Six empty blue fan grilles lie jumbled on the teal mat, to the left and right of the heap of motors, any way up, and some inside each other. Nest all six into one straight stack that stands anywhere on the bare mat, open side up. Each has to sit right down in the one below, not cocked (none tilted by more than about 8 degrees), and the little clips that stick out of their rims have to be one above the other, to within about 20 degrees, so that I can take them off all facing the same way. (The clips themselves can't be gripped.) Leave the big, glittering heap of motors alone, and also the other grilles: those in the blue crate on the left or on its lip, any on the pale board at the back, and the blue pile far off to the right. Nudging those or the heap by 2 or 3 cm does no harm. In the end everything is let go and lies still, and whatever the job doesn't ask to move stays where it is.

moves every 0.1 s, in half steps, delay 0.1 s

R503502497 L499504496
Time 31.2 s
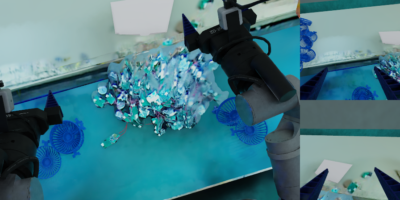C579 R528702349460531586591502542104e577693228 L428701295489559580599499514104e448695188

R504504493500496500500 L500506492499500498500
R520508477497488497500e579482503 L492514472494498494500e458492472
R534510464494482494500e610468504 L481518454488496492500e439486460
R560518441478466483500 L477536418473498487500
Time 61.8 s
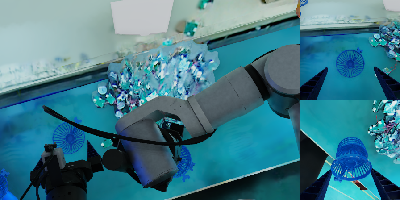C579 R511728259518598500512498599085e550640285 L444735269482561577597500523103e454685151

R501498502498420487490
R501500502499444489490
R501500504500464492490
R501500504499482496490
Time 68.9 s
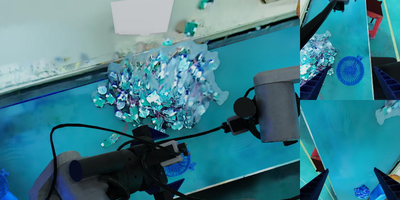C579 R574725289525596509467499594102e606622275 L512715261567571522533499406103e428687200

hold
hold
hold
hold
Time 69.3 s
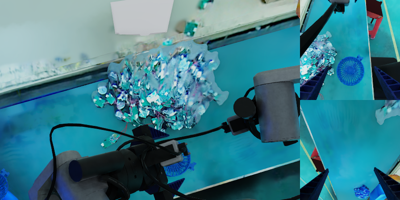C579 R574725289525596509467499594102e606622275 L512715261567571522533499406103e428687200

hold
hold
hold
hold
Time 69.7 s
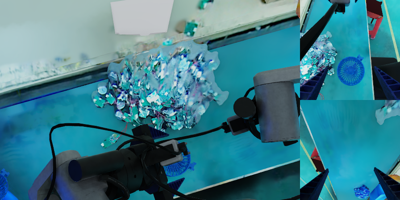C579 R574725289525596509467499594102e606622275 L512715261567571522533499406103e428687200

hold
hold
hold
hold
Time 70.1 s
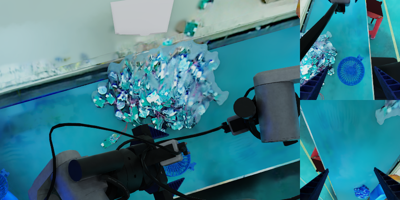C579 R574725289525596509467499594102e606622275 L512715261567571522533499406103e428687200

done
